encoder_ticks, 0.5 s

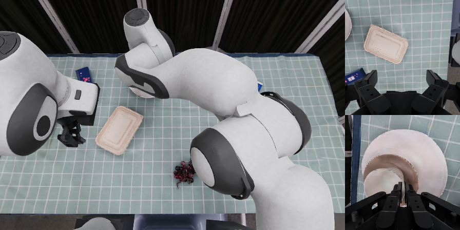R joints 21 46 13 -82 -15 133 70, 640 143 91, 11 3 -99, -96 -26 -11, 5. L joints 0 -41 1 -154 0 113 44, 326 257 297, -1 -1 -100, -100 -3 1, 85. Camera 156 1 867, 36 2 -93, 8 -100 0
2292,2570,2198,1113,1875,3558,2844,5,2053,1587,2060,292,2049,3335,2552,85

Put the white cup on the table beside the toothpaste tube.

2288,2529,2202,1096,1883,3532,2839,0,2053,1587,2060,292,2049,3335,2552,85
